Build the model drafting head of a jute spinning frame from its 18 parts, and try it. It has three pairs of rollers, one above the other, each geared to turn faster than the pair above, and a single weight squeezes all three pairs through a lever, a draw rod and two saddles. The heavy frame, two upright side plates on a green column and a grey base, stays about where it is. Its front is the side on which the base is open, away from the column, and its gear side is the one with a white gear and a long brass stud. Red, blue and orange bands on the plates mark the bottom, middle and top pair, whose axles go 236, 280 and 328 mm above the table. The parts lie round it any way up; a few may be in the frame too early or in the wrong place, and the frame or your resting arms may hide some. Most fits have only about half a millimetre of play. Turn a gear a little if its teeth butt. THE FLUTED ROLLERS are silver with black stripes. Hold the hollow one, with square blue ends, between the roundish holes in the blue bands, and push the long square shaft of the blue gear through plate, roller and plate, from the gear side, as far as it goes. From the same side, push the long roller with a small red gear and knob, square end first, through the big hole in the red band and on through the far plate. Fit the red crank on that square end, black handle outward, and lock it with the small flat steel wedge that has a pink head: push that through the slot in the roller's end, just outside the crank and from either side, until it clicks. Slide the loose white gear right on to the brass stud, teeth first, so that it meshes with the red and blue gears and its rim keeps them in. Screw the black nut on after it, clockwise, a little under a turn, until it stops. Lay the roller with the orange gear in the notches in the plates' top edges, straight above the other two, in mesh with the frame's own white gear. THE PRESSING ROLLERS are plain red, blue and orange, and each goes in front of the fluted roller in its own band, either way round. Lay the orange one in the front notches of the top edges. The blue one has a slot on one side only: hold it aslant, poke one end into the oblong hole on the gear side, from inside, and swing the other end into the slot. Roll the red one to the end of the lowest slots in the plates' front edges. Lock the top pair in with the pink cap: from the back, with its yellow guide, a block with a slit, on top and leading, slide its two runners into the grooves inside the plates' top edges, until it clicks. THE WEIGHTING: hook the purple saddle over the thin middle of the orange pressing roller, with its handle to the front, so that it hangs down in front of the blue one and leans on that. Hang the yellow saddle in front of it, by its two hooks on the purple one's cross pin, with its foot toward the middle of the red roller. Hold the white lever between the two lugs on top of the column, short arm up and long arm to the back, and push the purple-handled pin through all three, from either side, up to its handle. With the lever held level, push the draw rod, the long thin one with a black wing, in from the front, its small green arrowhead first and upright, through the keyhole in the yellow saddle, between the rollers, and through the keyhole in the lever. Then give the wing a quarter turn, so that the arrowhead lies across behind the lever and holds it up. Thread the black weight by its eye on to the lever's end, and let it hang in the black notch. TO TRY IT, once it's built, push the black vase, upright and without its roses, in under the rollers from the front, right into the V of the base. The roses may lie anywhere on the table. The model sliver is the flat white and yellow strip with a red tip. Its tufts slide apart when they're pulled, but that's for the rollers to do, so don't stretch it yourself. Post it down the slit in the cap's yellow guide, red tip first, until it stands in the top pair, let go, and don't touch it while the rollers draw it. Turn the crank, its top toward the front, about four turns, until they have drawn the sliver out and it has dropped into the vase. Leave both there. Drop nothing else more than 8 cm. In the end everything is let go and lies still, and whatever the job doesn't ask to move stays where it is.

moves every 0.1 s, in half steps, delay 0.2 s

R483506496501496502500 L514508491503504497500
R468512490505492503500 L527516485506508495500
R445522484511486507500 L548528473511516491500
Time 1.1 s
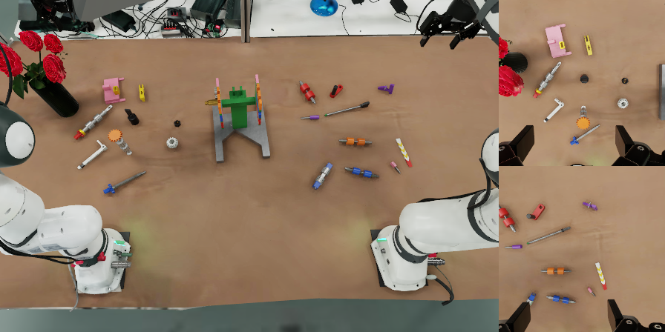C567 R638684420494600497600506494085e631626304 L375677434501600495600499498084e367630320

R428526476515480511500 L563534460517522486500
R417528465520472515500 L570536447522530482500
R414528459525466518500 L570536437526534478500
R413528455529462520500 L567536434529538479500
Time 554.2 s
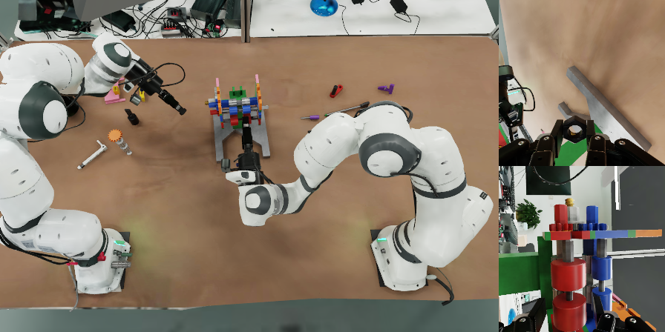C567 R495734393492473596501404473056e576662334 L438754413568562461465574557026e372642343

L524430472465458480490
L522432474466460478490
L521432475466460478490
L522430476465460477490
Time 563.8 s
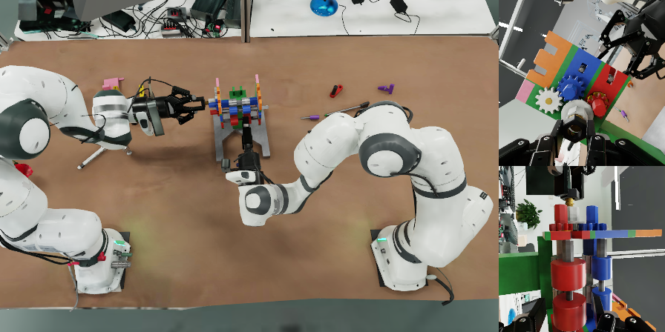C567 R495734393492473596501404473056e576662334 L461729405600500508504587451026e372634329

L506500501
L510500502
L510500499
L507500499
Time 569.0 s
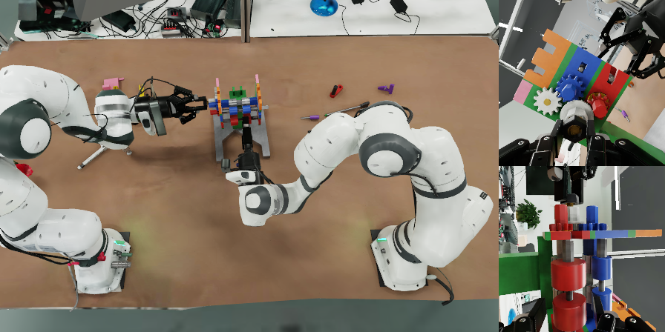C567 R495734393492473596501404473056e576662334 L463729406600500508503590457026e372634330

L504500499556500505490
L504500499558500504490
L504500499558500504490
L504500499558500504490
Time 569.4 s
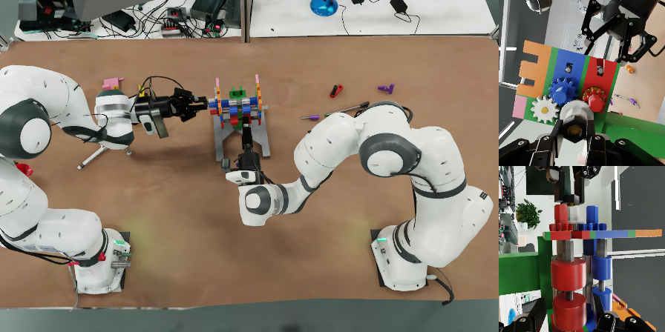C567 R495734393492473596501404473056e576662334 L463730406600501509501599483026e372634330

L504500499558502504490
L504500499557502502490
L504500499557502502490
L504500499557502502490
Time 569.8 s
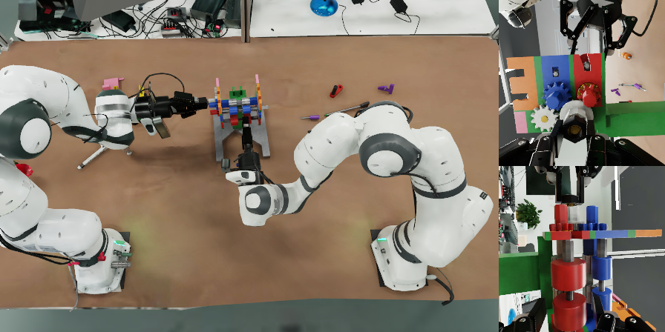C567 R495734393492473596501404473056e576662334 L463730406600501509498599511026e372634330

L504500499557502502490
L504500499557502502490
L504500499557502502490
L504500499557502502490
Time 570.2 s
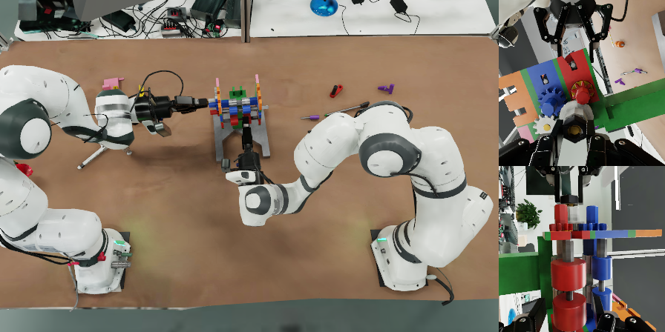C567 R495734393492473596501404473056e576662334 L463730406600502510495592538026e372634330

L504500499557502502490
L504500499558502501490
L504500499559502503490
L504500499558502501490
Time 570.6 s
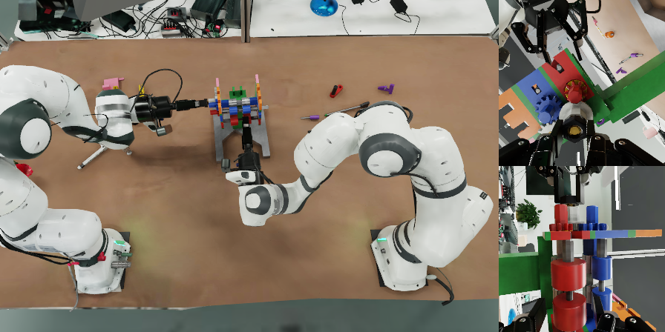C567 R495734393492473596501404473056e576662334 L463730406599502510492579561026e372634330

L503500500557502502490
L503500500557502502490
L503500500557504502490
L503498500558504504490
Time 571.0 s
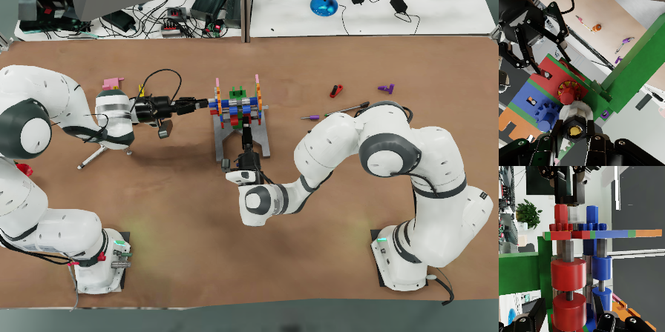C567 R495734393492473596501404473056e576662334 L464730406599502511490558581026e372634330

L503498500543504501490
L503498500527504501490
L503498500514504498490
L503500500512504498490
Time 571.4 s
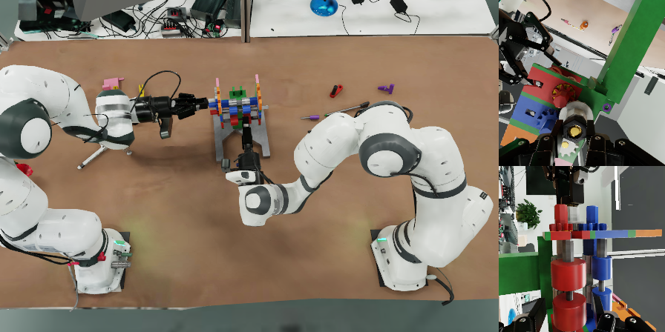C567 R495734393492473596501404473056e576662334 L464730406599501511489540591026e372634330

L503498500509504498490
L503498500509504498490
L503500500524504501490
L503500500542504504490
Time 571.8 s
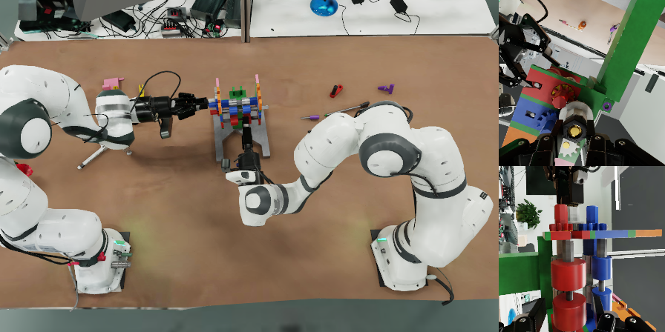C567 R495734393492473596501404473056e576662334 L464730406599501511489539592026e372634330

L503500500555504504490
L503500500558504504490
L503500500558504504490
L503500500558504504490
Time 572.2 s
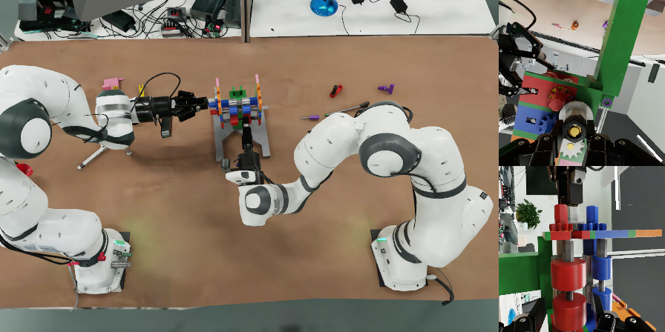C567 R495734393492473596501404473056e576662334 L464730407599501512488519598026e372634330

L503500500558504504490
L504498499558504504490
L504498499558504504490
L504498499559504505490
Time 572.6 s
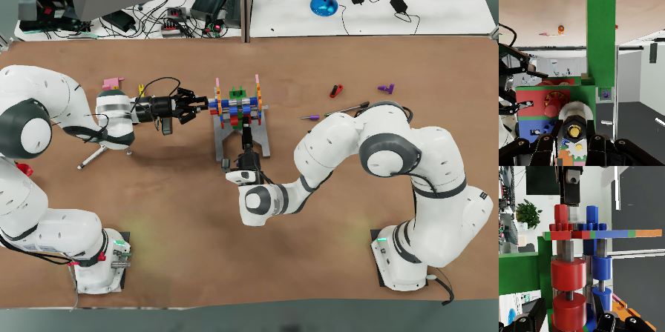C567 R495734393492473596501404473056e576662334 L464730407599501512488491599026e372634330

L504500499559504505490
L503500500559504505490
L504500499559506505490
L504500499559506505490
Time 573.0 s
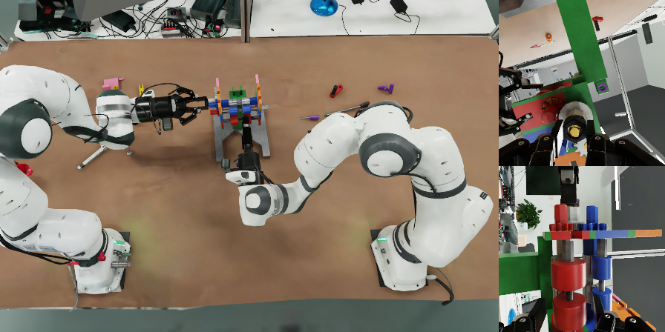C567 R495734393492473596501404473056e576662334 L464730407599500512489464593026e372634330

L503498497559506505490
L503498497559506505490
L503498497559506505490
L503498497559506505490
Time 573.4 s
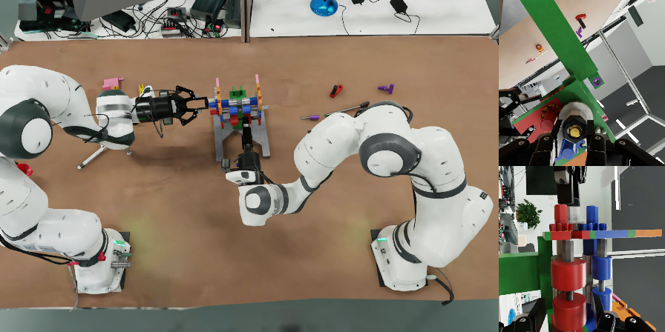C567 R495734393492473596501404473056e576662334 L464729407599500513490440579026e373634330

L503498497559506505490
L503500497559506505490
L503500497559506505490
L503500497559506505490
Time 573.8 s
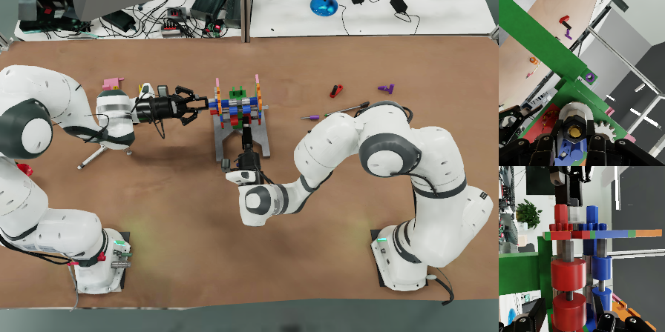C567 R495734393492473596501404473056e576662334 L464729407599499513492420560026e373634330

L503500497559506505490
L503500497559506505490
L503500497560506507490
L503500497560506507490
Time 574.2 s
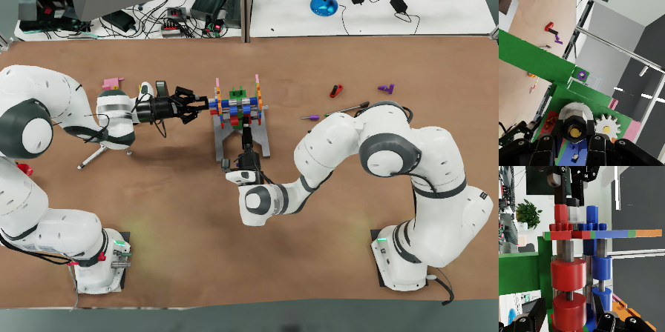C567 R495734393492473596501404473056e576662334 L464729407599498512494407536026e373634330

L503500497544506505490
L503500497527506504490
L503500497517506502490
L503500497513506503490
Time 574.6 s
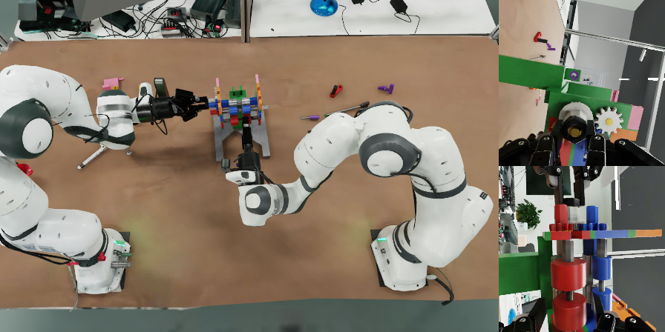C567 R495734393492473596501404473056e576662334 L464729407599498512496401516026e373634330

L503500497513506503490
L503500497513506503490
L503500497513506503490
L503500497513506503490
L503500497513506503490
L503500497511506501490
L503500497511506501490
L503500497511506501490
L503500497511506501490
L503500497527506504490
L503500497544506505490
L503500497555506506490
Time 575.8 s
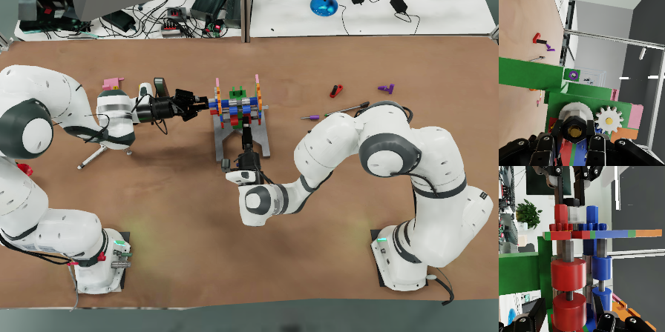C567 R495734393492473596501404473056e576662334 L464729407599498512496401513026e373634330

L503500497560506507490
L502500496546506506490
L503500495529506504490
L503500495518506503490
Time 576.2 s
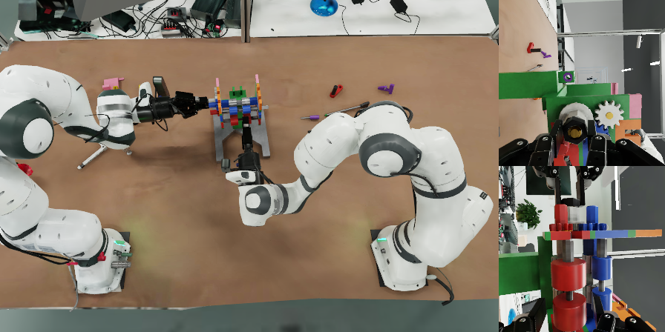C567 R495734393492473596501404473056e576662334 L464729407599498512499400491028e373634330

L503500495515506503490
L503500495513506503490
L503500495513506503490
L503500495513506503490
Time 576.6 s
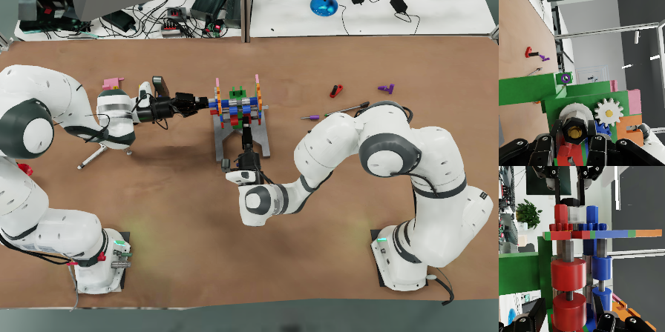C567 R495734393492473596501404473056e576662334 L464729407599498512499401488028e373634330

L503500495511506504490
L503500495510506502490
L503500495510506502490
L503500495510506502490
L503500495510506502490
L503500495510506502490
L500500497506502501490
L500500500500500500490
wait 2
L500500500500500500518
L500500500500500500518
L500500500500500500518
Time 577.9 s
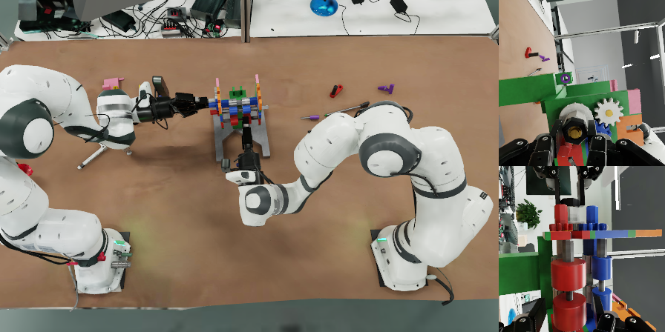C567 R495734393492473596501404473056e576662334 L464729407599498512499401487028e373634330

L500500500500500500513
L491502502
L488502505
L487502503
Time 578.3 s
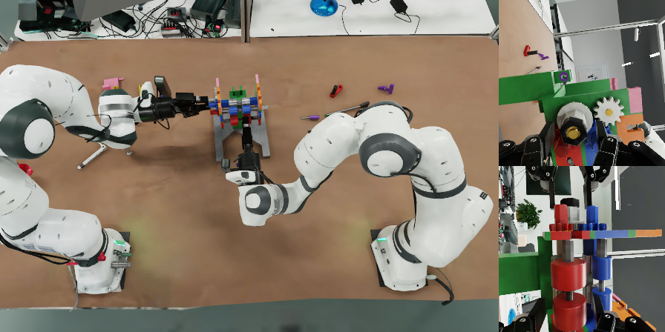C567 R495734393492473596501404473056e576662334 L466729407599498511499401487046e374635330

L490500501
L492500499
L492500499
L492500499
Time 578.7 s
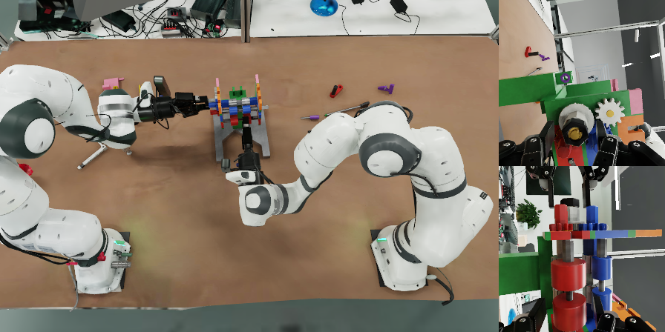C567 R495734393492473596501404473056e576662334 L465729407599498511499401487046e373635330

L492500499
L493500498
L495498497
L496498495
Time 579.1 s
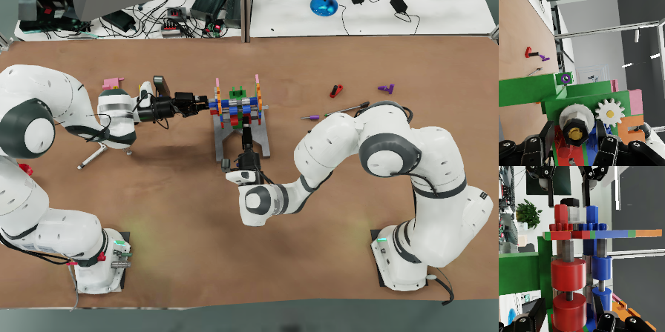C567 R495734393492473596501404473056e576662334 L465729407599498512499401487046e373635330

L496498495
L496498495
L496498495
L496498495
L496498495
L497498497
L496496498
L497496500
L497496500
L497496500
R503504487 L485496497
R504508473 L471496496
R504512461 L458496493
R506514448 L450494490
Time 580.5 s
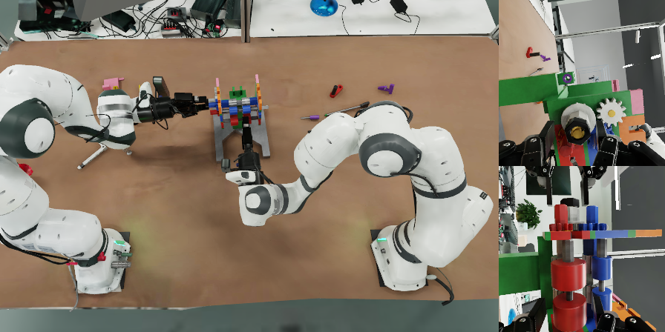C567 R495734393492473596500404473056e576662334 L464730408599498512500401488046e373635330

R510516440 L443492482
R516518435 L440492477503506503500
R538514427496514501500 L437496474499518514500
R557508421492522499500 L436498473496528527500
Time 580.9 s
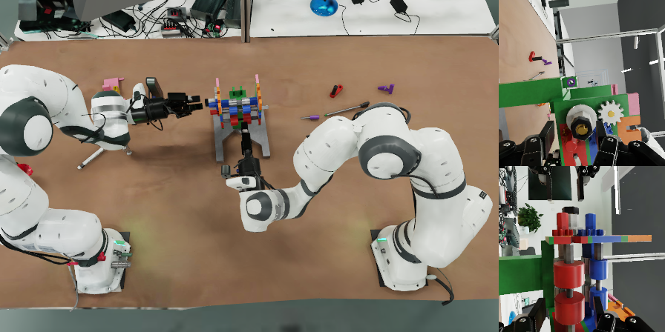C567 R494735386489473596500404473056e575662332 L457731409599497514499401489046e371634330

R576494429486528499500 L444498479493532532518
R586480441485530497500 L453498490491530533518
R585472458487528497500 L468502496493526532517
R593462474485532497500 L469510497493528535505
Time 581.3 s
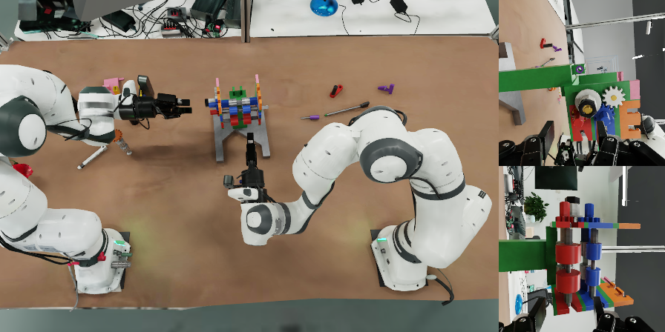C567 R502736376499479598495402479056e575660330 L448732405600509502509401491058e369633328

R601460484482536497500e543444483 L466518497492530538500
R586464488485532497500e538452484 L469516500493524532500
R587462492485530497500 L464518504493524532500
R590464495482532497500 L461524504493526535500
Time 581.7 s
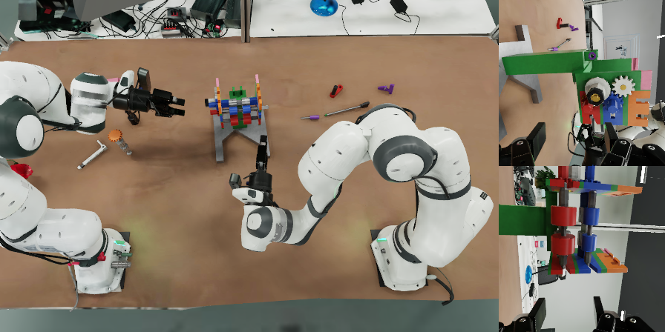C567 R514731373515487598492401488056e579655328 L444733404597523488522403493063e368633327

R581472498479528497500 L463524505493524532500
R585470505477530498500 L461526509493524532500
R590468508476532499500 L459532510491526533500
R584470508479530499500 L461534509492524530500
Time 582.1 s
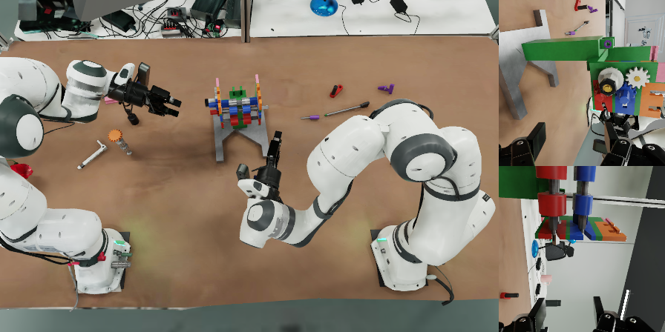C567 R525726373529495596491400497056e585648327 L440735403591535477535406493063e368633328

R586468512480530501500 L464532509489526530500
R590468514478530502500 L465530508489528530500
R583472512480528504500 L470526507489528530500
R585470518478532505500 L465526508490528532500
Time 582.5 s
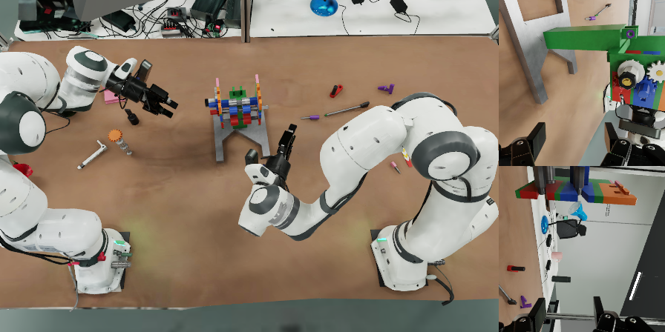C567 R538723376544505590493401508056e593642325 L434739403582546467547412493063e368634331

R588470521480534507500 L460530508488530533500
R574474517481530505500e547462453 L462526508489526530500
R572476521479532509500e544464453 L459530510488528533500
R573476522479536512500 L454534510488532539500
